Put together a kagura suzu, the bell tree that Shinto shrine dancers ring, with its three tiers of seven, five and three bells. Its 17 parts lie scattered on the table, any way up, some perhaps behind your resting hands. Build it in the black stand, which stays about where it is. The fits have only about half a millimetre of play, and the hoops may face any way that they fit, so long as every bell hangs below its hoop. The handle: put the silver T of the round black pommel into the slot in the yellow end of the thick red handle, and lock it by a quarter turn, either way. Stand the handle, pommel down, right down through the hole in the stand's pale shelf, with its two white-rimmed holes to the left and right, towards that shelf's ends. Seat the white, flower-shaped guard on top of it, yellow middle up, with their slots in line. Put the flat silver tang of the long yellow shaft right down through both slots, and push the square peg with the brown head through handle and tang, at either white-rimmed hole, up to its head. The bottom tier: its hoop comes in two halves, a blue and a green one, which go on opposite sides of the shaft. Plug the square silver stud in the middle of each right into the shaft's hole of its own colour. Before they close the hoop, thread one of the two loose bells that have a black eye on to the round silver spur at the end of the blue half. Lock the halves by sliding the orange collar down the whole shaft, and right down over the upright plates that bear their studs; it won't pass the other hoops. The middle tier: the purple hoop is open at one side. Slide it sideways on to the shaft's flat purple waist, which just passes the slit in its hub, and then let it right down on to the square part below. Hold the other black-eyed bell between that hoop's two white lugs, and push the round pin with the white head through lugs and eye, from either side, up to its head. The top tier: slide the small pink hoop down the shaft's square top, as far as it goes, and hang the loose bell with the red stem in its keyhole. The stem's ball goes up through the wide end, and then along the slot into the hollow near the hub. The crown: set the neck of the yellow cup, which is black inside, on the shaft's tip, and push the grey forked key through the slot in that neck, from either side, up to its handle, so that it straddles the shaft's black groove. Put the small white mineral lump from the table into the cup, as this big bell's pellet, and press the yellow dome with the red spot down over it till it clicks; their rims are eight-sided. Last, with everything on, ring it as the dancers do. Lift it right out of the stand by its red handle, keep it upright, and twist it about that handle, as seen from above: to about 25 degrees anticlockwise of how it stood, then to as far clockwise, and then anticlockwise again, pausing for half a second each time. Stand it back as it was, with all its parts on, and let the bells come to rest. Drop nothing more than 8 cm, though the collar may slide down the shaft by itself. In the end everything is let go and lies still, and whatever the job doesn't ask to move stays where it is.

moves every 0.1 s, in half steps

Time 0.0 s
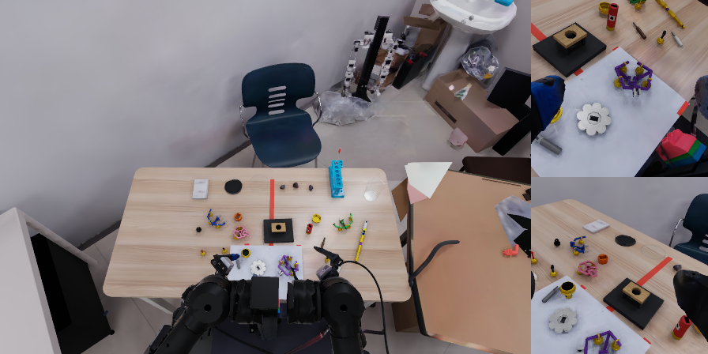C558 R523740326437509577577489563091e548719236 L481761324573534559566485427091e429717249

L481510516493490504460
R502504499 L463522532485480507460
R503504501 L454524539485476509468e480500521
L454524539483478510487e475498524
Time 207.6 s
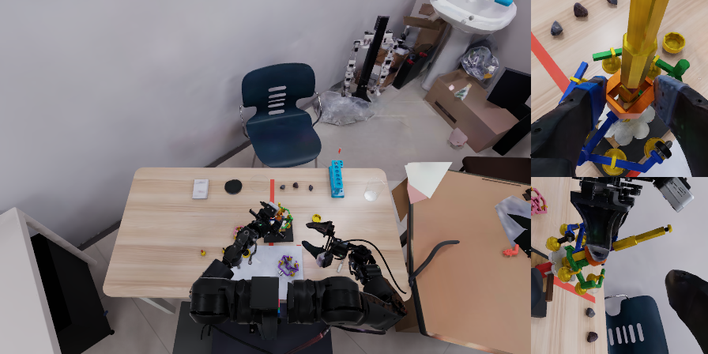C558 R527761352411508545511408538080e581731283 L509774377557550566576499435032e448745299

L491504501500500484490
L491504501501502483490
L491506501500502484490
L489506502500502484490
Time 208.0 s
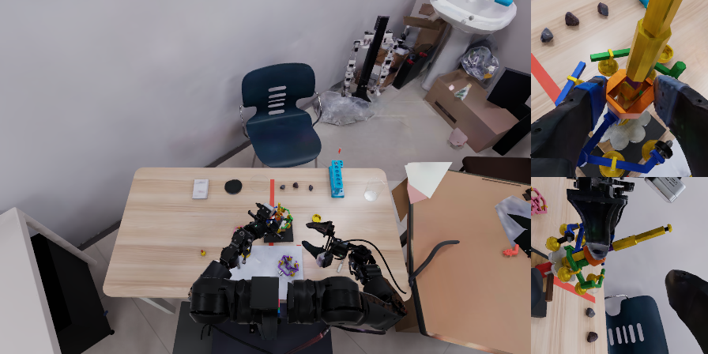C558 R527761352411508545511408538080e581731283 L509774377564541565574491433032e447745298

L494506501499500491490
L496508500
L502506499
L502506499
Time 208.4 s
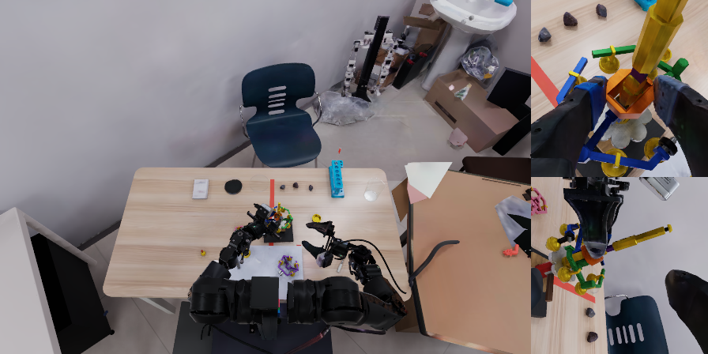C558 R527761352411508545511408538080e581731283 L508775377565540565574489433032e447745298

L500506500
hold
hold
hold
L498504501
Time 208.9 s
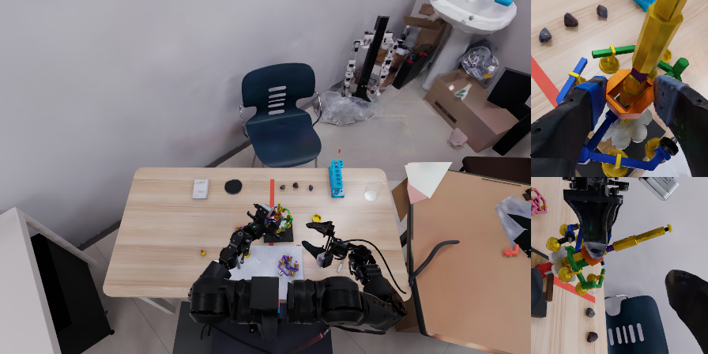C558 R527761352411508545511408538080e581731283 L508775377565540565574488434032e447745298

hold
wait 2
L497496499500502500490
L497492499
L499498498
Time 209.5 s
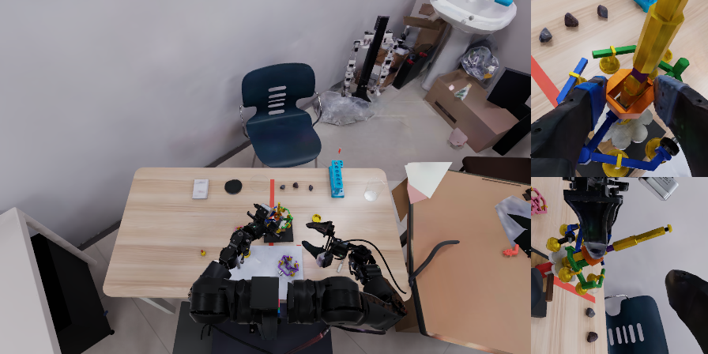C558 R527761352411508545511408538080e581731283 L508775377564540565574488434032e447745298

L502506499
L502502499
hold
hold
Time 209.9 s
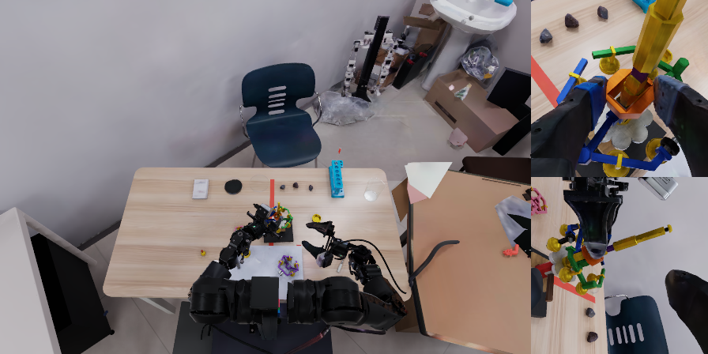C558 R527761352411508545511408538080e581731283 L508775377565539566574488434032e447745298

hold
L497496499
L496492500499500498490
L498498501
L502506499
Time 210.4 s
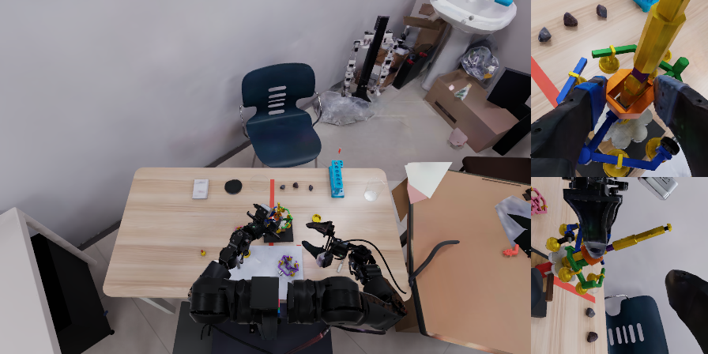C558 R527761352411508545511408538080e581731283 L508775377565539565574488434032e447745298

L503502498
hold
hold
hold
L500496500500500507490
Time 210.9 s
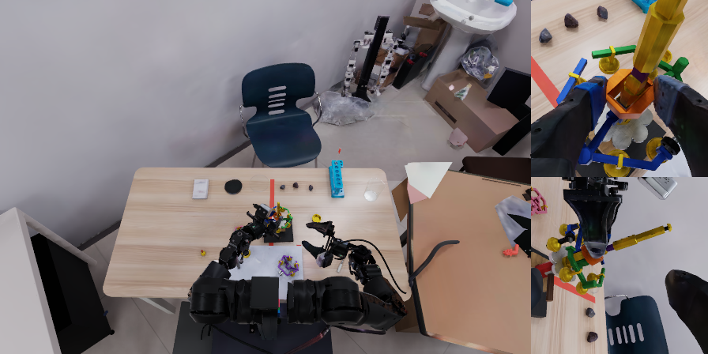C558 R527761352411508545511408538080e581731283 L508775377565540565574488434032e447745298

L504490502501500513490
L507482503503500517490
L507482503503500517490
L507484503503500510490
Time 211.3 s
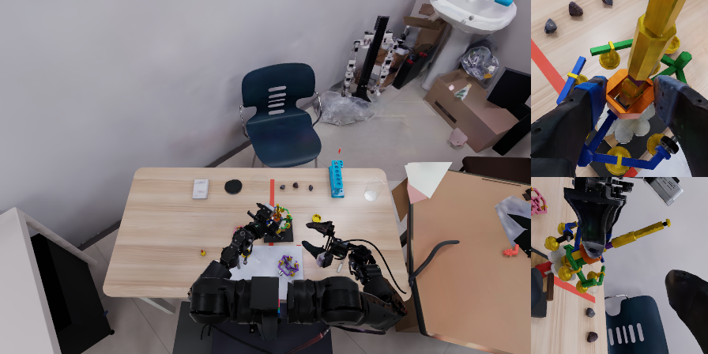C558 R527761352411508545511408538080e581731283 L508776376560548565575495434032e447745298

L506484506
L505486504
L505486504
L505488504
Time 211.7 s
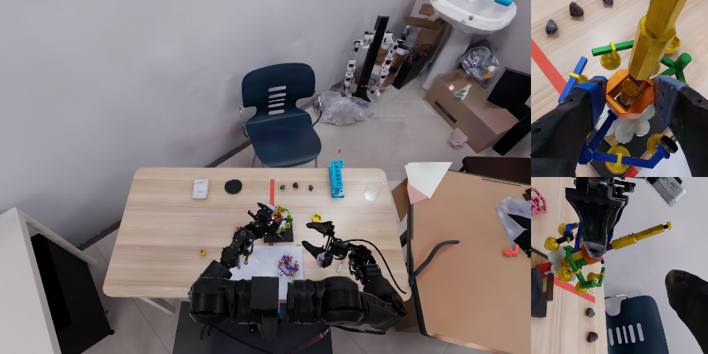C558 R527761352411508545511408538080e581731283 L508775376559548565575496434032e447745299

L503488505
L503490505
L502492503
hold
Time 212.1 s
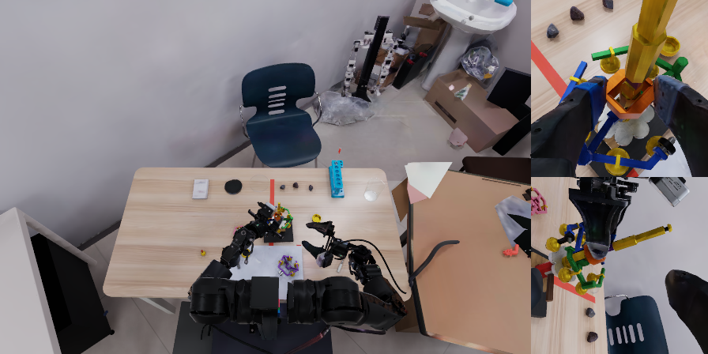C558 R527761352411508545511408538080e581731283 L508774377559547565575496434032e447745299

hold
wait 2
L497504499499500494490
L493508497500500488490
L492512495498500489490
